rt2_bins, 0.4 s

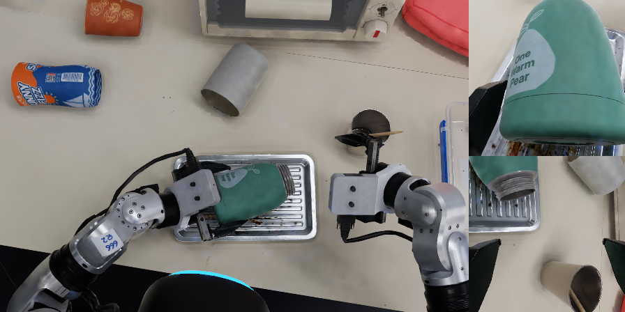R 299 -140 113, 34 62 -71, 86 10 50, 82. L 250 6 42, 40 -78 -48, -89 -46 1, 81. Camera 86 -23 940, 24 4 -97, 16 -99 0

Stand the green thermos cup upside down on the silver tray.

0 119 145 128 117 129 136 0 115 154 160 125 124 137 0
